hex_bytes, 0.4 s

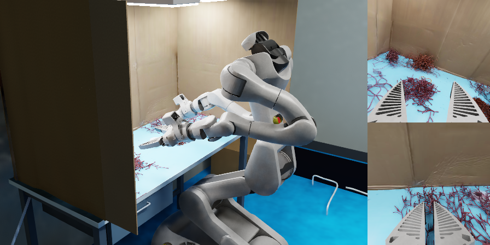R -111 775 2134, -68 53 50, 59 0 81, 20. L -149 649 1588, -76 35 55, 47 -31 83, 119. Camera 819, 0 34 94, 100 0 0

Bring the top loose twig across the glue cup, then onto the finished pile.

86F80873880080080099880080080080080080002F
